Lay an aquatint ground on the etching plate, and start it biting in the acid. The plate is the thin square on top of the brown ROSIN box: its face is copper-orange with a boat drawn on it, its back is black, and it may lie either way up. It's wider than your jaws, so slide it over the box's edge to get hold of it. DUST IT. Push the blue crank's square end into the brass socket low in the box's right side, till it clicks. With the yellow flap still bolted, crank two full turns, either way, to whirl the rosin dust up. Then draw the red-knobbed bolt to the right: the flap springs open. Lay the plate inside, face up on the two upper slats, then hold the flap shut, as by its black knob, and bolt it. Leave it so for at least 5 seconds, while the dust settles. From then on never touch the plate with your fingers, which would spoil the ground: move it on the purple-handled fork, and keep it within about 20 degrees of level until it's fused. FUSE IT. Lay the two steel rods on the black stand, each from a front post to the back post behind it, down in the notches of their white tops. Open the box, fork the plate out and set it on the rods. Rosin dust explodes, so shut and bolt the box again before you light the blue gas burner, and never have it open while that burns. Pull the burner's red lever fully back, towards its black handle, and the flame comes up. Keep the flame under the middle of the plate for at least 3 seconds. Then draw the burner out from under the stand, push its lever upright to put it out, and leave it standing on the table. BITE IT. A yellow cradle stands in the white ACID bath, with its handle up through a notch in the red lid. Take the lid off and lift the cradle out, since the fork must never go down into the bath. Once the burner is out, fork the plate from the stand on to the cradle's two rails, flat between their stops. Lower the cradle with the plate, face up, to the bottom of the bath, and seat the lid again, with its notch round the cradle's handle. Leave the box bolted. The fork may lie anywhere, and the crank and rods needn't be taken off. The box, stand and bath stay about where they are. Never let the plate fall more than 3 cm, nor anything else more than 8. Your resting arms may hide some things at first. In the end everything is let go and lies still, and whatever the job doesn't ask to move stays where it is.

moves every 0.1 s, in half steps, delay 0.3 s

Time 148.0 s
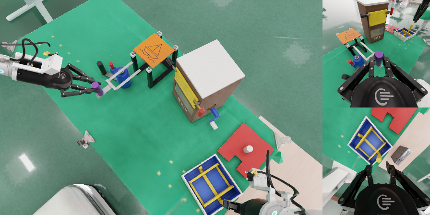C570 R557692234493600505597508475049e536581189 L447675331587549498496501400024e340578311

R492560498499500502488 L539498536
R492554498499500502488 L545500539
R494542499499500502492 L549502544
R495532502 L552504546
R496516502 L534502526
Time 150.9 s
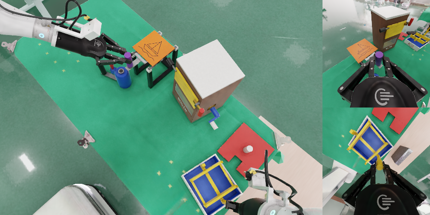C570 R556692234493600505597508476022e537577189 L474668356587549497496501400024e361588321

Re502488501
hold
hold
hold
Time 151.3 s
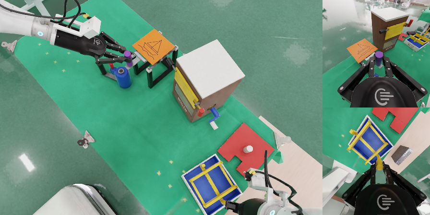C570 R556692234493600505597508475022e537576189 L474667357587549497496501400024e360587321

hold
hold
hold
hold
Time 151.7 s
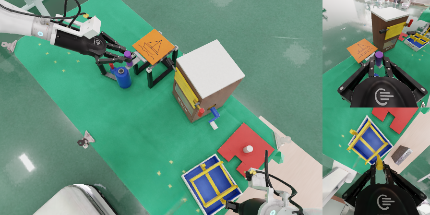C570 R556692234493600505597508475022e537576189 L474667357587549498496501400024e360587321

hold
hold
R478496519500502500490 L488500484
R455492539500506500490 L476498466500502500490
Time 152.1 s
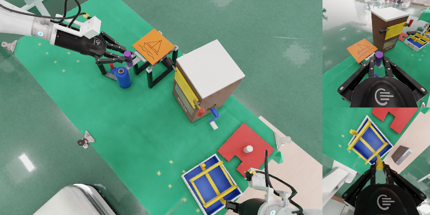C570 R556692234493600505597508476022e537575190 L474667357587549498496501400024e359586321

R445490549499504497490 L466500458
R467494530 L478500478
R467494530 L480498479500502500490
R459492536498504499490 L477496468
R443490548498504499490 L469498457500504500490
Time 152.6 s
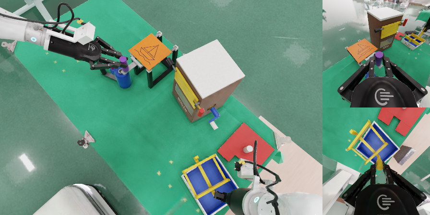C570 R546690242494600505596508472022e536574192 L470667350587549496495501400024e353584318

R464492530 L478500474
R465496529498502499490 L481500478498502499490
R455498534499508497490e490484534 L478496467
R439496546499504497490e486482545 L470500455499504502490
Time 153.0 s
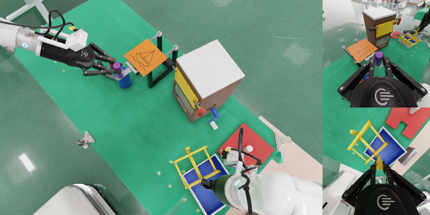C570 R538689249494600505595507470022e535573198 L465666344587549495493502400024e348581316

R463496529 L480500475
R462504527498506499490 L481502478500502500490
R451510530498514496490 L477504464500504500490
R434512539498512496490 L472506452497506501490
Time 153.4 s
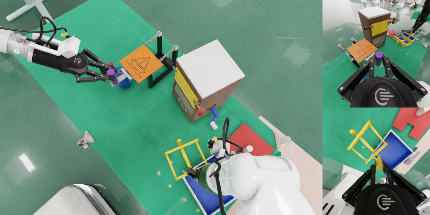C570 R529688256496600504594505466022e532571205 L461666337587549493491502400024e345578314

R458508525497506498490 L482502471
R467526518497506498490 L480506470498504499490
R464544519498512496490 L478508458500506500490
R451552521498510496490 L474512449497508501490
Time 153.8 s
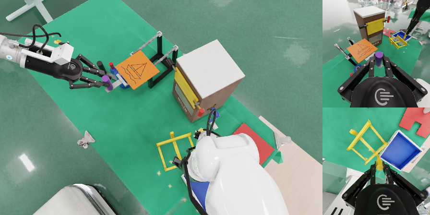C570 R519690262498600502590503457022e529572213 L456666331587549490488502401024e342575313

R469554515 L471518445497510501490
R487558507 L468524438497512501490
R500540500 L477518455497508501490
R499522497 L482518455498508499490
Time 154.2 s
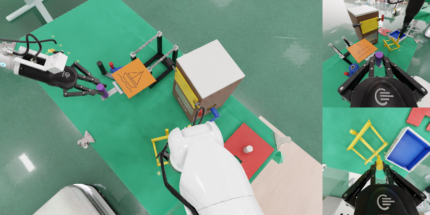C570 R512699266500600501587500451022e525576219 L452668322587548486483502402024e341574312

R500516500e497524498 L479524444500512500490
R503512499e497524498 L481522452497510501490
R501512498 L483522453497510501490
R504512498 L480528443500512500490
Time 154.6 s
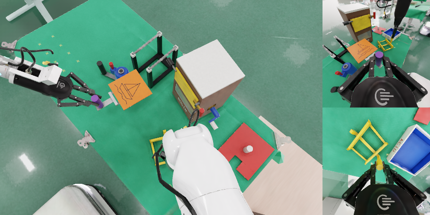C570 R512705266501600501587500451022e523581220 L447672312585548480476502403024e341576312

R501508498 L480524450497510501490
R501504498 L482522451497510501490
L479528444500514500490
L480524450497512501490
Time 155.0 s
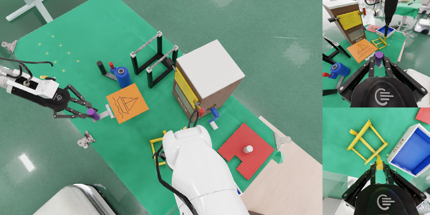C570 R511706266500600501587500451022e523584220 L444677304584548474469501405024e341578311

L482522451497510501490
L480526443498512499490
Re498514499 L483522449497510501490
Re498514499 L487524449497510501490
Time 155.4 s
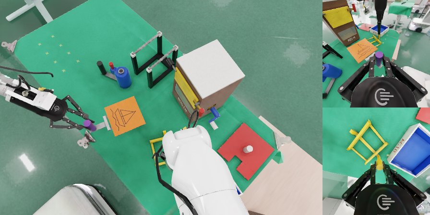C570 R512707266500600501587500451022e523584220 L441681296582548468462502407024e342581311

L491530440500514500490
L490526448498510499490
L502526451498508499490
L515532444499510502490
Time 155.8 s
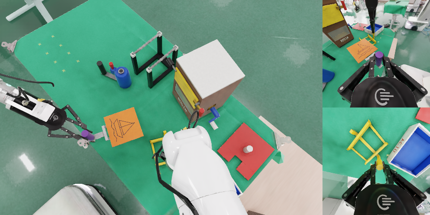C570 R512707266501600501587500450022e523585220 L438686286579548462455502411024e343585311

L511522451497508501490
L523516467e505526491
L532520472500504500490
L536518465
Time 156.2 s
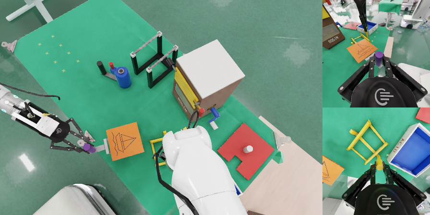C570 R512707266501600501587500450022e523585220 L440691277576548457450501413024e344590310

L522510478
L517508482
L517510482
L520506481
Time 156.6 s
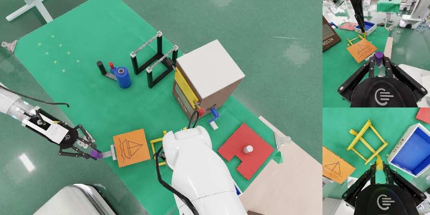C570 R512707266501600501587500450022e523586219 L446695273576548457450502414024e346594310

L514506483
L512506486
L511506485
L511504485
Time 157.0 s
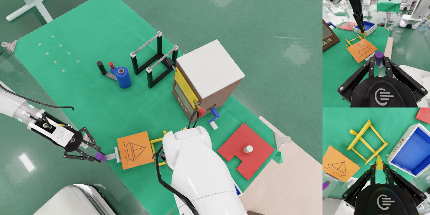C570 R512707266501600501587500450022e523586219 L449696272576548457450502414024e347596310

L512504484
L510502487
L504502489
L500500491
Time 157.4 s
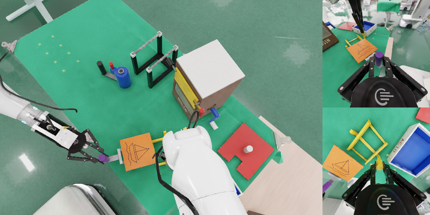C570 R512707266501600501587500450022e523586219 L452698270576549457450502414024e348598310

L498500492
L498500492
L498500492
L499500493
L498500495
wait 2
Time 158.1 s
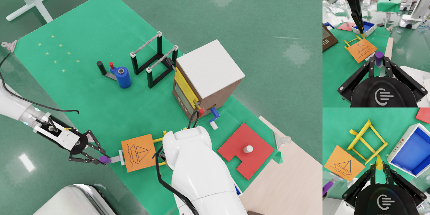C570 R512707266501600501587500450022e523586219 L452698269576548456449502414024e348598309

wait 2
L512508502
L527518506501502498490
L538520510
L540518511
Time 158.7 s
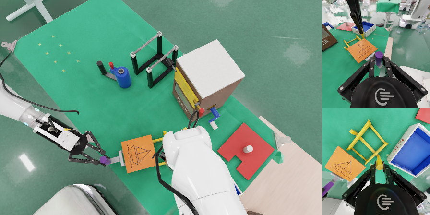C570 R512707266501600501587500450022e523586219 L453698269576548456449501414024e350600310

L546510512
L553504516
L559500517
L556504518
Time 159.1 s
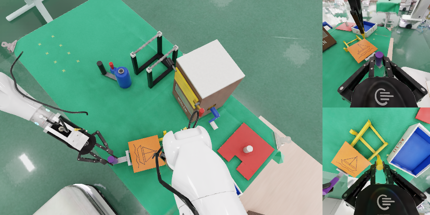C570 R512707266501600501587500450022e523586219 L460702270575548455448501414024e355604310

L556504518
L556502518
L548504513
L536508509
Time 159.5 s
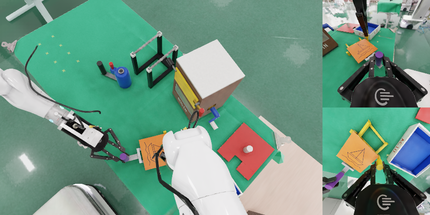C570 R512707266501600501587500450022e523586219 L471702273576548455448501414024e362607312

L527514506
L524514507
L516514504
L507516504
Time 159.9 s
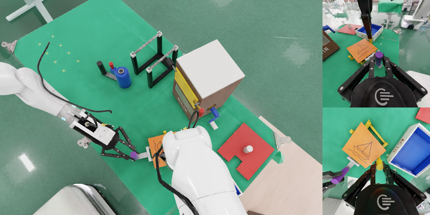C570 R512707266501600501587500450022e523586219 L479704274576548455448502415024e368610313

L502516504
L502514504
L501510503
L495512504e498516487
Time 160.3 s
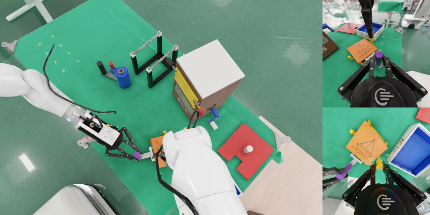C570 R512707266501600501587500450022e523586219 L480707274575548455448502415024e371612312

L483508502e487510486
L471506498
L449504492
L434502490
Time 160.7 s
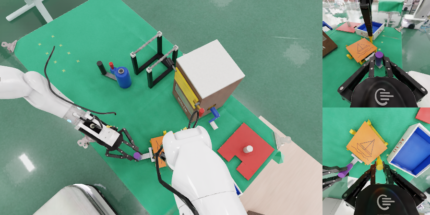C570 R512707266501600501587500450022e523586219 L479709273576547455448502415024e369614310

L456502496
L458500497
L447494493
L452504496
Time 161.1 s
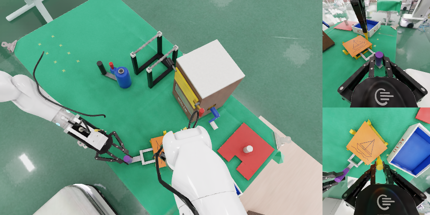C570 R512707266501600501587500450022e523586219 L468710271575548455448502415024e363613308

L460502498
L463498500
L452504496
L474500501
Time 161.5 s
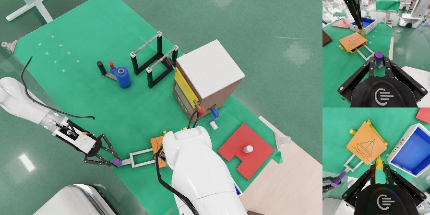C570 R512707266501600501587500450022e523586219 L461709269576547455448503415024e357611306

L481500505
L480500503
L476502498
L481500501
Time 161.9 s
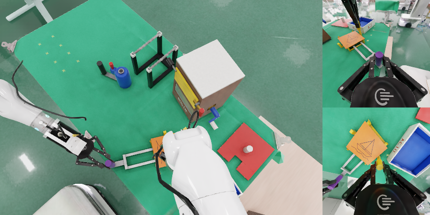C570 R512707266501600501587500450022e523586219 L454709267576548455448502415024e353610305

L485502506
L485502506
L484502505
L484502505
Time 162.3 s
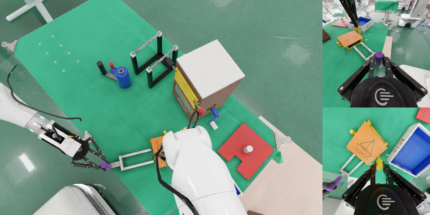C570 R512707266501600501587500450022e523586219 L450709266576547455448502415024e351609304

L490502506
L496502507
L500502509
L500502509
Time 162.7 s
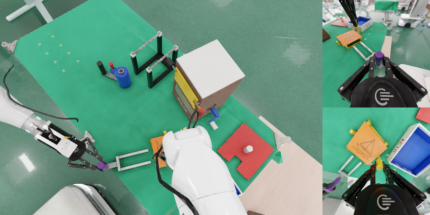C570 R512707266501600501587500450022e523586219 L447709265576547455448502415024e350609303

L501502507
L502500505
hold
hold
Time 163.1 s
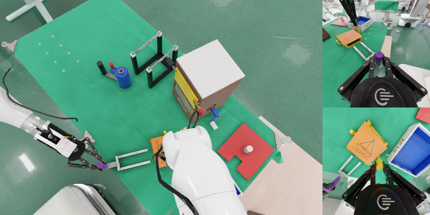C570 R512707266501600501587500450022e523586219 L447709266576548455448502415024e350609303

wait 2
R500490500 L483488522500488500490
R500480500 L466476543500476500490
R501456503 L466486561501470503490
R501440503 L484492569501470503490
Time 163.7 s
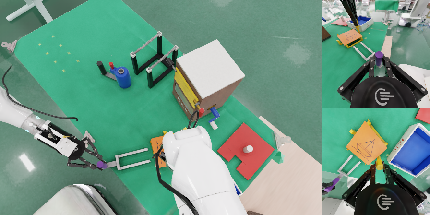C570 R512706265501600501587500450022e523584219 L447708268578547458451503413024e348607303

R502456504 L495496545499482502490
R512462495 L503504543499486502490
R521456484499496502490 L514510556500482500490
R520462488 L514510549500484500490
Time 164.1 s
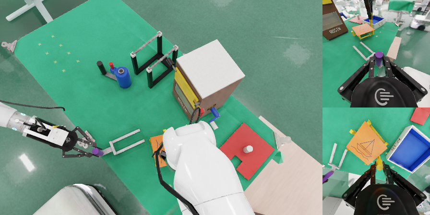C570 R512698266501600501587500450022e525580219 L443705280583548473468503405024e341603300

R531472481500496500490 L509520533497488501490
R544474467500492500490 L508532534499488502490
R559474460501492498490e526468455 L510526524500492500490
R560476458501490498490e524468454 L506516506
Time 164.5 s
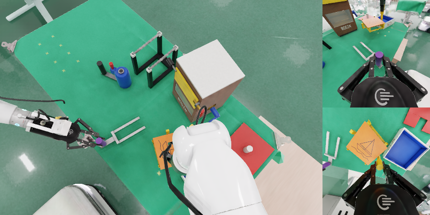C570 R516691262500600500589500454022e527575215 L445708289585548481478502403024e341605299

R559482460500490500490 L502512497
R560486458500492500490 L499512493
R560494456500494500490 L499508493500502500537
R560498456500492500490 L498504495500502500537
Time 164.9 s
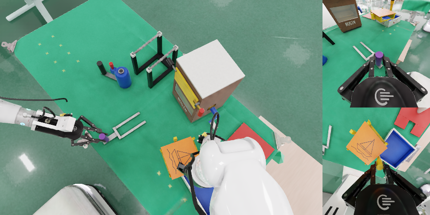C570 R528686254500600501592500462022e532571206 L446712293586548485482502402024e343609297

R559504457500492500490 L496504495500502500532
R559508457500492500490 L494504494499502502512
R559514457500492500490e509498468 L471490498
R558516459500492500490e507498472 L447476504
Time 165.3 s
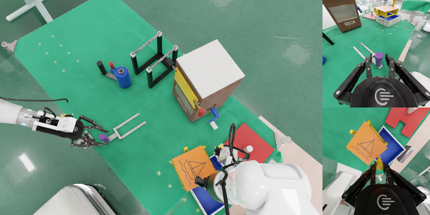C570 R540686245500600500595500469022e535570198 L446712293586548485481503402058e343609297

R557516461500494500490 L437468510
R549514466502494501490 L447466512
R532512472 L461474508
R513506489 L472476505
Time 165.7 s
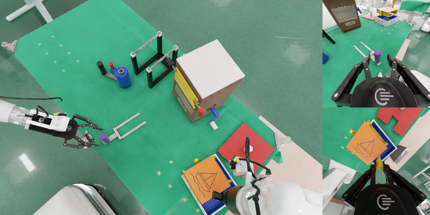C570 R552689237501600500597499477022e536571193 L439708294586548484480502402059e341605298

L476478502
R498500503 L480478503
L483482502
L485486503
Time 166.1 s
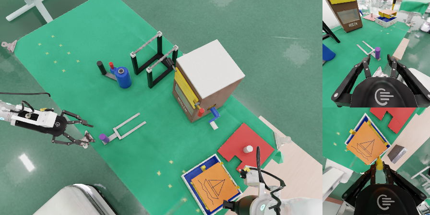C570 R556691233500600501598500478022e537572190 L433702295586548484480502402059e338599299

L487490502
L488490500
L488488500
L488488500
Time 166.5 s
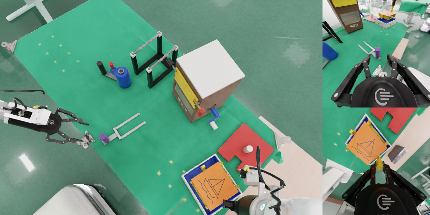C570 R556691234500600501598500478022e537572190 L430699296586549484480502402059e336596299

Re500490504 L493492501e492494493
Re500490504 L496498500e493500492
L496502495
L496504495
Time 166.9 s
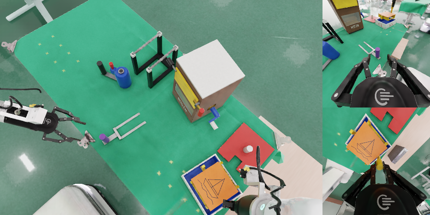C570 R556691234500600501598501478022e537572190 L429697296586548484481502402059e335594299

L497504498
L497504498
hold
hold
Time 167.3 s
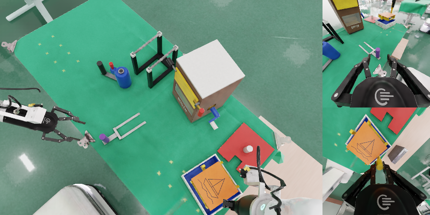C570 R556691234500600501598500478022e537571190 L428697296586548484480502402059e335594299

hold
R500510500
R500522500
R499532497
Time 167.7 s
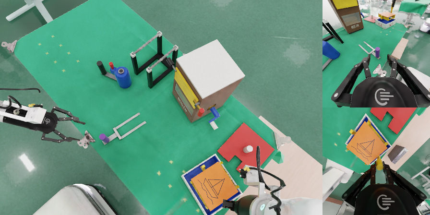C570 R556691234500600501598500478022e537571190 L428697296586549484480502402059e335594299

R500536496
R501540498
R501542498
R499538497
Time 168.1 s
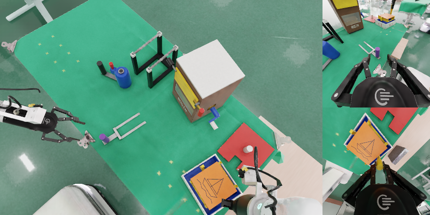C570 R556696234500600501598500478022e536574191 L428697296586549484480502402059e335594299

R498534495
R500526496
R500520496
R501512498
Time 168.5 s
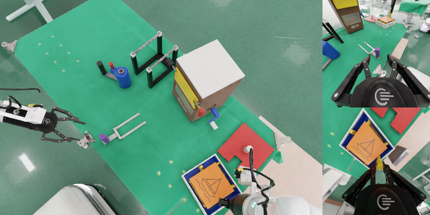C570 R556703234500600501598500478022e536578192 L428697296586549484480502402059e335594299

R501506498
R501502498498500499528
R501502498498500499528
R501500498500500500524
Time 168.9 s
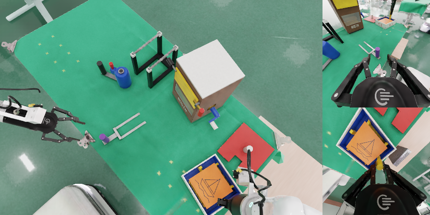C570 R556705234500600501598500478022e536580193 L428697296586549484480502402059e335594299

R500500496500500500507
R499472497
R500444500
R497430505505508496500
